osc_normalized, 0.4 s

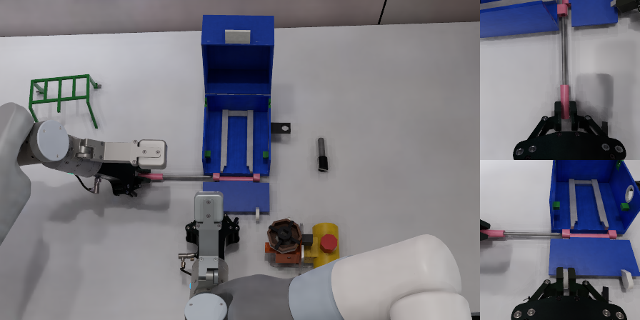R 524 -14 24, 88 -8 -47, -10 -100 0, 6. L 606 107 25, 16 -50 -85, -97 9 -24, 10. Camera 114 -25 1039, 45 -4 -89, -9 -100 0

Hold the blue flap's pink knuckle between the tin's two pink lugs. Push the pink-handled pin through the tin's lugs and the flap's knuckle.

[0.021, -0.007, -0.002, 0.000, 0.000, 0.000, 1.00, 0.000, 0.000, 0.000, 0.000, 0.000, 0.000, 1.00]
